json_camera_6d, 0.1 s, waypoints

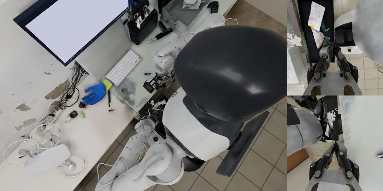R 106 -42 942, 0 63 78, -57 -64 52, 0. L 95 142 998, 37 -22 90, 65 75 -9, 2. Camera 983, 0 -22 -98
{"right": {"position": [0.106, -0.042, 0.942], "rotation": [-0.825, 0.440, -0.356, -0.566, -0.639, 0.522], "gripper": 0.000}, "left": {"position": [0.095, 0.142, 0.998], "rotation": [0.657, -0.625, -0.422, 0.655, 0.750, -0.091], "gripper": 0.002}}

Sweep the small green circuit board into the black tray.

{"right": {"position": [0.122, -0.077, 0.943], "rotation": [-0.824, 0.442, -0.354, -0.567, -0.638, 0.521], "gripper": 0.000}, "left": {"position": [0.068, 0.176, 0.991], "rotation": [0.652, -0.631, -0.420, 0.658, 0.747, -0.102], "gripper": 0.000}}
